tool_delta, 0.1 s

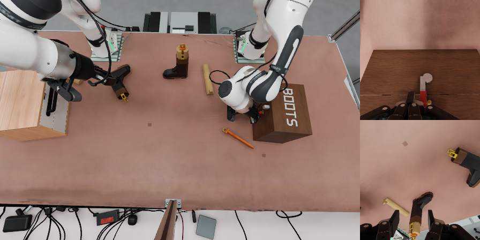R -260 520 350, 32 89 33, -79 6 61, 49. L 424 802 295, 70 71 -7, 10 0 99, 0. Camera 936, 0 95 32, 100 0 0

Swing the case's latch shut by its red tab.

R500500500500500500501 L495512493500500500499
